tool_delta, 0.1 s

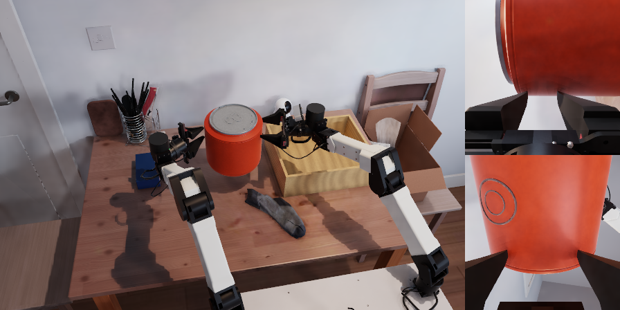R 106 879 1044, -100 1 3, -3 -1 -100, 88. L -109 890 1028, 71 1 71, 1 100 -1, 40. Camera 1113, 0 69 72, 100 0 0

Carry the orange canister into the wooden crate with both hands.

R455542507487495492500 L547462524502520506498
